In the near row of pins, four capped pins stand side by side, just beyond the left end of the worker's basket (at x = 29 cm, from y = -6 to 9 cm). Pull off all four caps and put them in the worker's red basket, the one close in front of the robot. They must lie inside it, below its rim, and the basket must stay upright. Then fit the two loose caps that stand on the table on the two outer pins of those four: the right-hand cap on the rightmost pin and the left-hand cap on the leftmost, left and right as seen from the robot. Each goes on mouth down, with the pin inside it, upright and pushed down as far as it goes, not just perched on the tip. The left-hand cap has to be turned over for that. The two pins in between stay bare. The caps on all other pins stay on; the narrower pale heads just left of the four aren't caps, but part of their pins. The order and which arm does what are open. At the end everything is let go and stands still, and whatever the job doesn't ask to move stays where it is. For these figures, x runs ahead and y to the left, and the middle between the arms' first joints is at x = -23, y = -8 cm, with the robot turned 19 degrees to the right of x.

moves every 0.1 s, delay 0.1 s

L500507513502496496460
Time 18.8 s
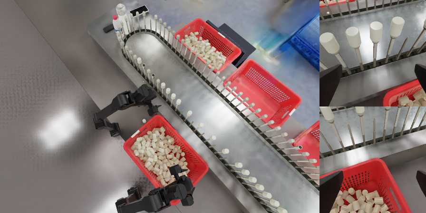C571 R541734231573563528535500406087 L499736343571564530539499408078

L500514527505492493460
L501521542508487488469
L501523549509485485491
L505522546507487486508
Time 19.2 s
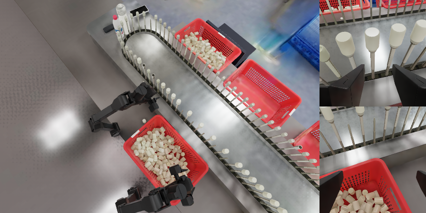C571 R541734231573563528535500406087 L499744357574551545551501414042

L508516540505491489500
L515507528503495494500
L519501521502498498500
L520498514
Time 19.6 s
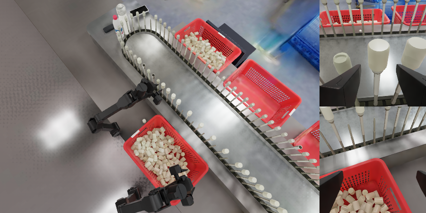C571 R541734231573563528535500406087 L505749370574542553558500419041

L517497513
L509499507
L503499502
hold
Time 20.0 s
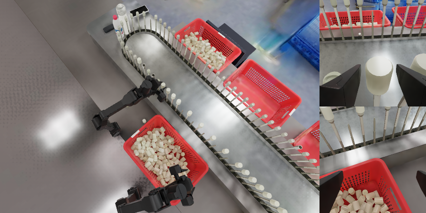C571 R541734231573563528535500406087 L509748373574541554559500419041

hold
hold
L499500501500500500460
L498500502500500500460
L498492501500500500474
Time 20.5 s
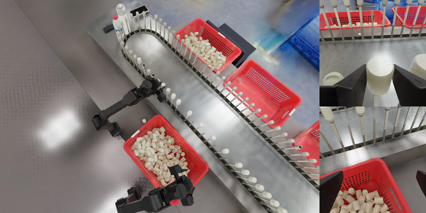C571 R541734231573563528535500406087 L509748374574541554559500419023

L499486500500500500477
L498478499500500500477
L498473499500500500477
L494485486500501502490
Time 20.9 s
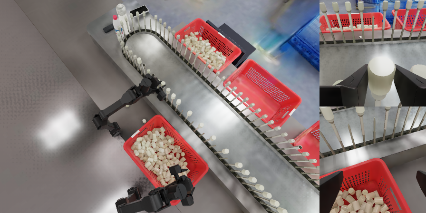C571 R541734231573563528535500406087 L508739372574542553559500419023

L491500473499503504490
L492522459498506508490
L494533451499507510490
L499541448499508511490
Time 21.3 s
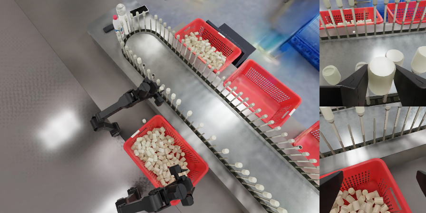C571 R541734231573563528535500406087 L505746358573549547552504415023

L502542449498509510490
L503543450498509509490
L504544450498509509490
L505544450498510509490
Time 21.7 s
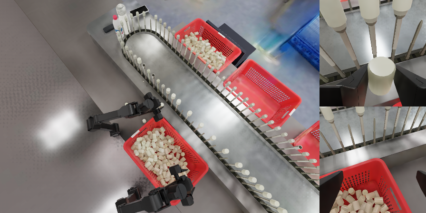C571 R541734231573563528535500406087 L506763337571560537540509409023

L505544450498510508490
L505545450498510508490
L506545451498509508490
L507548453497509508490
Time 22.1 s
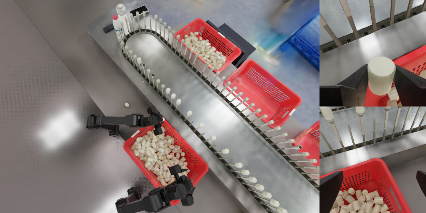C571 R541734231573563528535500406087 L508780316568569525525510404023

L508548454497509507490
L509551458496509506490
L510552461495508505490
L506549471493505502490
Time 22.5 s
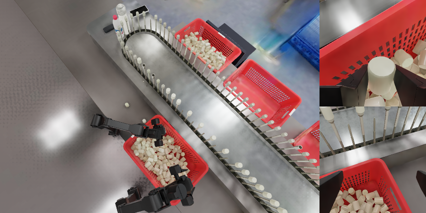C571 R541734231573563528535500406087 L511800299564575514513507401023

L503544480491503500490
L501534491494501500490
L501526497
L500513500500500499518
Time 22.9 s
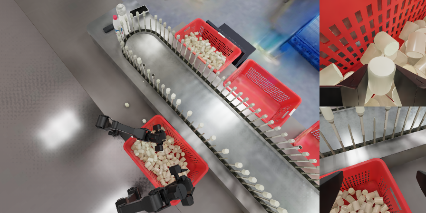C571 R541734231573563528535500406087 L511814294564576506510499400023

L500505501500500500518
L500500500500500500517
hold
hold
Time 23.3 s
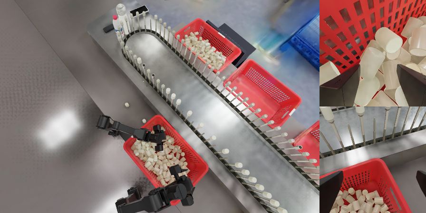C571 R541734231573563528535500406087 L511816294565576506510499401040

hold
hold
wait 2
L499482503504500501500
L499464507508500501500
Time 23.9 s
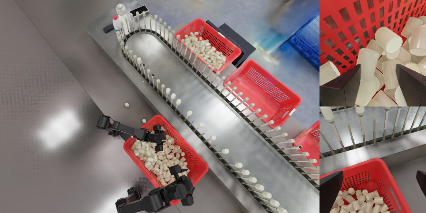C571 R541734231573563528535500406087 L511814294564576507510500401040

L496447520510497498500
L493442532510494495500
L491442544508491492500
L491446548505489491500
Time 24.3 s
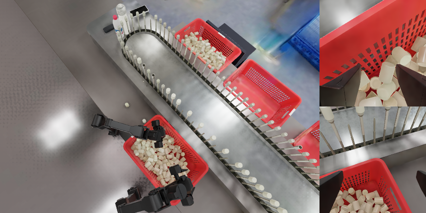C571 R541734231573563528535500406087 L509792305567571521517513402040

L492450551503488490500
L494451553502489488500
L494452555501489488500
L494452555500489488500
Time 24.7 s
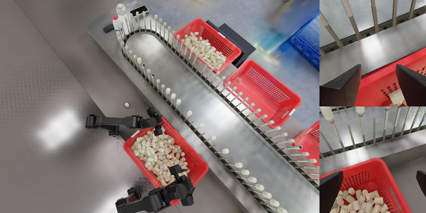C571 R541734231573563528535500406087 L507772327573559534534512407040

L496453555500489487500
L497454555500490487500
L501457552500491487500
L504462550500492488500
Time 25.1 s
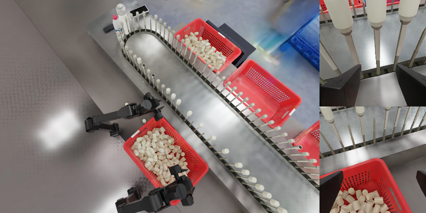C571 R541734231573563528535500406087 L507753352577545546550502414040

L515476538500495493500
L523488528500498497500
L524497518
L521499515
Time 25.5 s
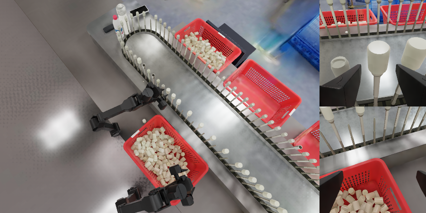C571 R541734231573563528535500406087 L514748362577542549554499416040

L512499508
L504499502
hold
hold
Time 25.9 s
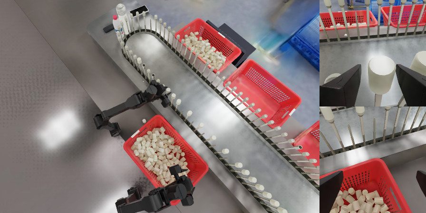C571 R541734231573563528535500406087 L517749364577542549554499416040

hold
L500499500500500500460
L500499500500500500460
L500500501500500500474
L501501500500500500477
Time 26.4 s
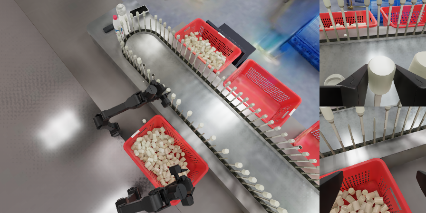C571 R541734231573563528535500406087 L517748364577542548553499415023

L501501500500500500477
L500500500500500500477
L500494500
L500487500
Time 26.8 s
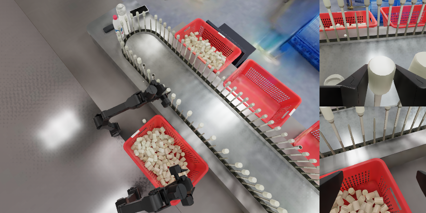C571 R541734231573563528535500406087 L517747364577542548553499415023

L498477499
L497472498
L494484486500502502490
L491499473499503503490
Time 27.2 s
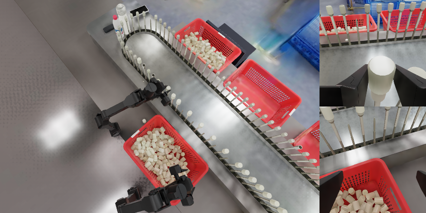C571 R541734231573563528535500406087 L515739360577543547552500414023

L492522460498506507490
L494534452498508509490
L498542449497509509490
L501543449497509508490
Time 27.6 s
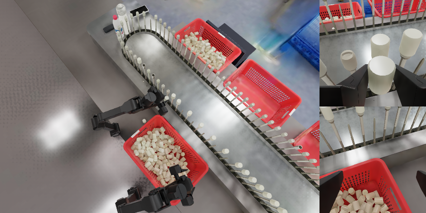C571 R541734231573563528535500406087 L513750344577552538543503410023

L502544450497510508490
L502544451498510508490
L503544452497510508490
L504545451497510507490
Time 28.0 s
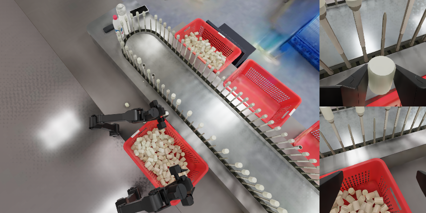C571 R541734231573563528535500406087 L514768323575561526530504405023

L504545451497509507490
L504547452497509507490
L505546453497509507490
L506547454497510507490
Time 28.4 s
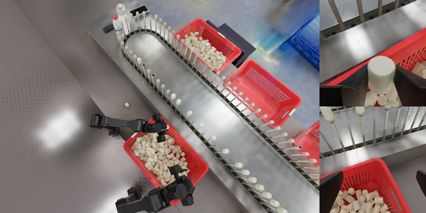C571 R541734231573563528535500406087 L515786304571569514517502401023

L507549455497510506490
L508550457497509506490
L507546465498507505490
L506539473498506503490
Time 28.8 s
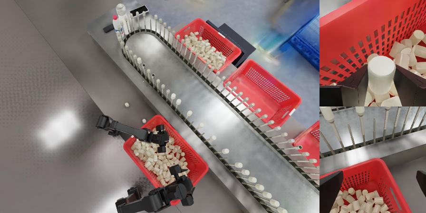C571 R541734231573563528535500406087 L517806287566575503504500400023

L503530486499503501490
L501524494
L501513500500500500518
L500504501500500500518
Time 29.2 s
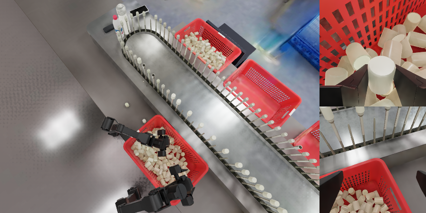C571 R541734231573563528535500406087 L518816284565576500502499400032

L500500500500500500517
hold
hold
hold
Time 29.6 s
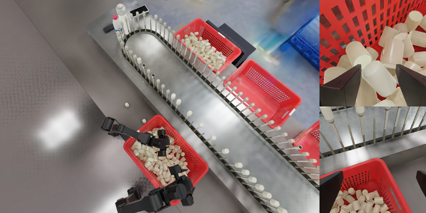C571 R541734231573563528535500406087 L518816284565576500502499400040

hold
hold
L497482506501498499500
L495465513501497498500
L493450526502494495500
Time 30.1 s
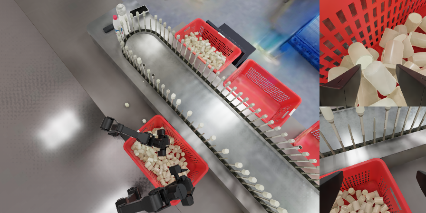C571 R541734231573563528535500406087 L517809286566575502503500400040

L490446538503491493500
L490446546504489491500
L492447549504489490500
L494449551504489490500
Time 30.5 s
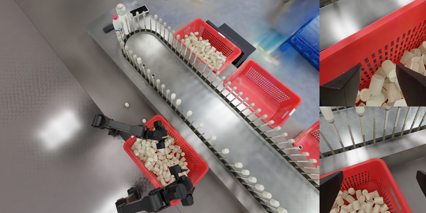C571 R541734231573563528535500406087 L514785305574565516519503402040

L495450552503489490500
L497451554503489490500
L497452554503489490500
L499452553502489489500
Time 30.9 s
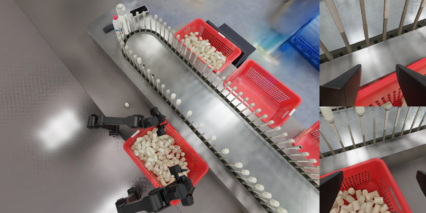C571 R541734231573563528535500406087 L513768325578555529533504406040

L499453553502489489500
L503457551502491490500
L507461548502492491500
L517475536501495494500
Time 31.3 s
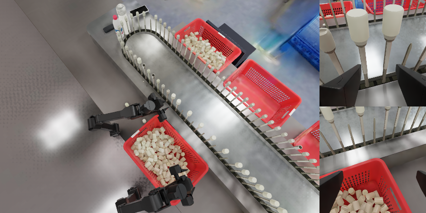C571 R541734231573563528535500406087 L515751345580543541545500411040

L524488525500498497500
L526498516
L523499512
L513499506
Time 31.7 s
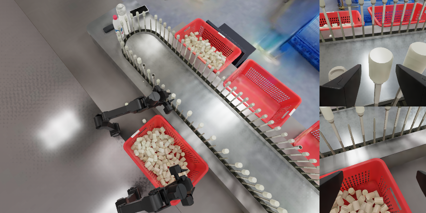C571 R541734231573563528535500406087 L524748354580542543547499412040

L504499502
hold
hold
hold
L500500500500500500460
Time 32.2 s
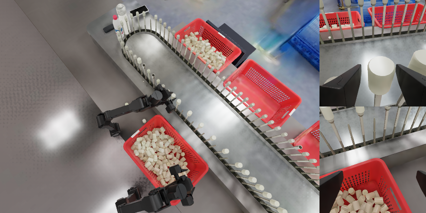C571 R541734231573563528535500406087 L525748354580541543547499412040

L500500500500500500460
L500493500501500500474
L500487500500500500477
L499477499500500500477
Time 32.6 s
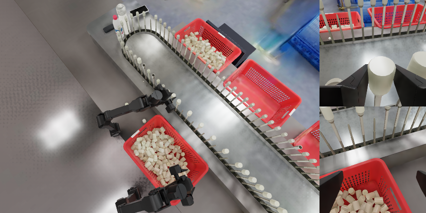C571 R541734231573563528535500406087 L525746354581541543547499412023

L498473498500500500477
L494485485499501502490
L490501475499503504490
L489525462498505507490
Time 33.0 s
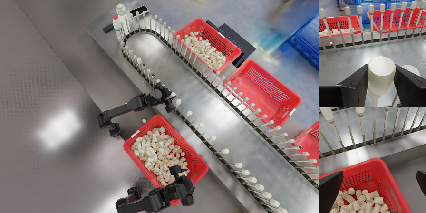C571 R541734231573563528535500406087 L522741347580545540544500410023

L488538456498507509490
L490548453498508511490
L491549455498508510490
L491550457498508510490
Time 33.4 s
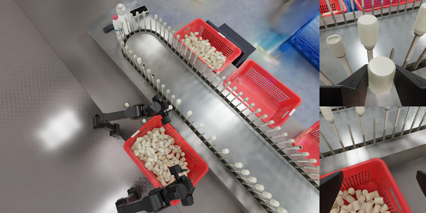C571 R541734231573563528535500406087 L518759328577556530534504406023

L492551457497508510490
L492552457497508509490
L492552458498508509490
L493553459498508509490
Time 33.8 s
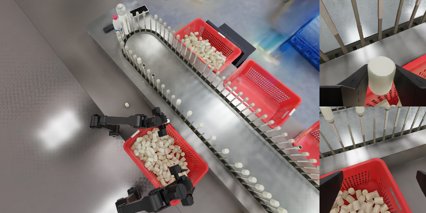C571 R541734231573563528535500406087 L514777313573566521524504403023

L494554459497508508490
L495556462497508508490
L496557464497508507490
L497551473496506505490
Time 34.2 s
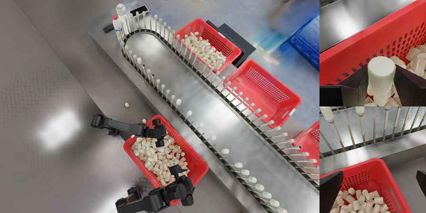C571 R541734231573563528535500406087 L512798298567574510512503401023

L497546480495504504490
L498533490497502502490
L499526496
L500513499500500500518
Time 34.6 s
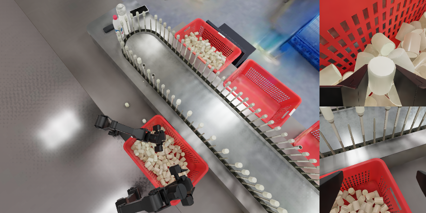C571 R541734231573563528535500406087 L511812293565576505509499400023

L500505500500500500518
L500500500500500500517
hold
hold
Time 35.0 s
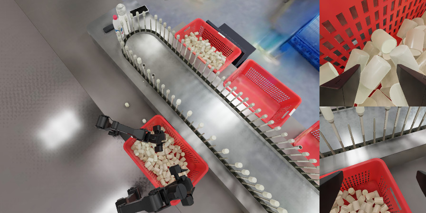C571 R541734231573563528535500406087 L511814293565576505509499400040

hold
hold
hold
L500482504502499500500
L499463508504499499500
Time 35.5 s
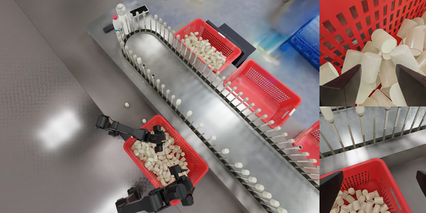C571 R541734231573563528535500406087 L511812293565576505509499400040

L501444521506496494500
L503439532506493492500
L505439540505490490500
L507441543504490488500
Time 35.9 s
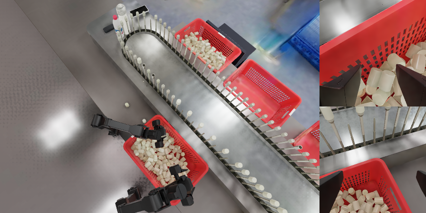C571 R541734231573563528535500406087 L512789304571569517518506402040

L508443546503490487500
L509443547502490487500
L511445546501491488500
L512446546501491487500
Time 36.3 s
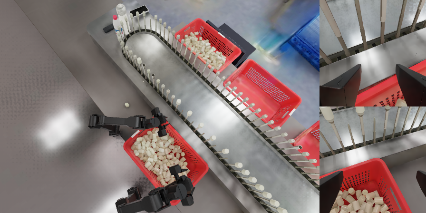C571 R541734231573563528535500406087 L517766323579554529532504405040

L515450545501492488500
L517455544501493489500
L524471534501496493500
L529486523500498497500
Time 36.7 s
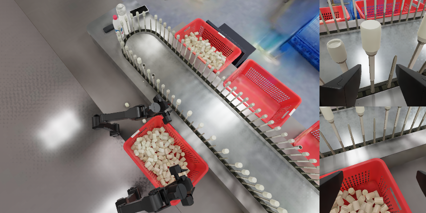C571 R541734231573563528535500406087 L524749340583542538541500409040

L528496514
L524498511
L513500507
L504501502
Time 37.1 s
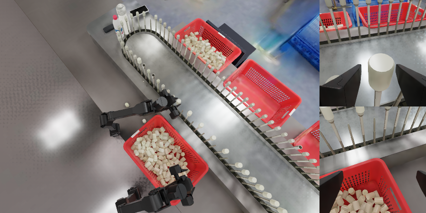C571 R541734231573563528535500406087 L533749345582542538542499409040

hold
hold
L500500500500500500460
L500500500500500500460
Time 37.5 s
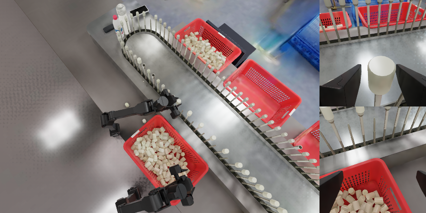C571 R541734231573563528535500406087 L534748344583542537542499409026

L500493500501500500474
L500487500500500500477
L499478499500500500477
L498473498500500500477
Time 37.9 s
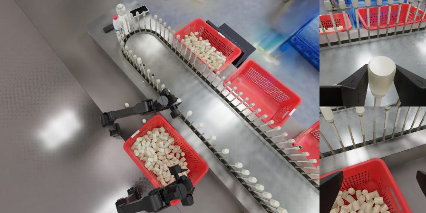C571 R541734231573563528535500406087 L533744344583542538542500409023

L491487485500502502490
L484503474499504504490
L480526462499507507490
L478539456499509509490
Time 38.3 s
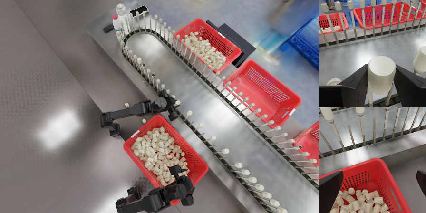C571 R541734231573563528535500406087 L528743335582546533537501407023

L478548454499509510490
L478550456498509510490
L479550457498509509490
L479551456498510509490
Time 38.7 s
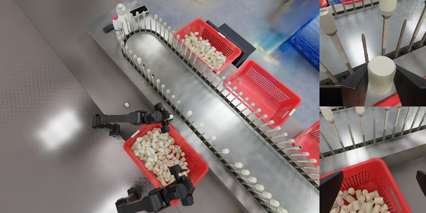C571 R541734231573563528535500406087 L518763317579558522524503403023

L480551457498510509490
L479550457498510508490
L479551457498510508490
L479552458498511508490
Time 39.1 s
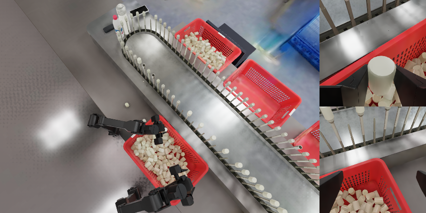C571 R541734231573563528535500406087 L508785297573568508508503400023

L480552459498511508490
L480552459497510508490
L483548465497508506490
L486544472498507505490
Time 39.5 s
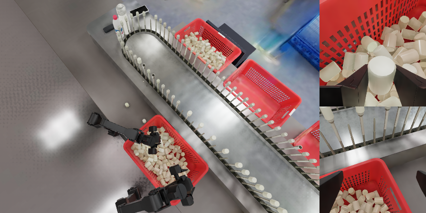C571 R541734231573563528535500406087 L500805283566575496495500400023

L493534484499504503490
L498526493
L500513499500500500518
L500505500500500500518
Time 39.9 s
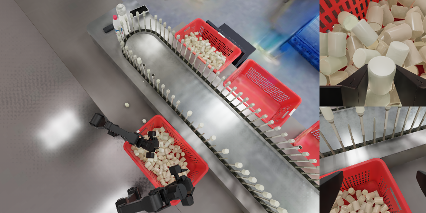C571 R541734231573563528535500406087 L499813280565576494492499400023

L500501500500500500517
hold
hold
hold
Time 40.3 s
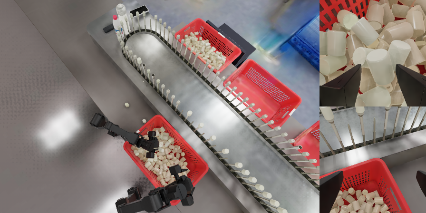C571 R541734231573563528535500406087 L499814280565576494493499400040

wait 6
L497485503503501501500
L495469507507502502500
L487457520509501501500
L479455533509499500500
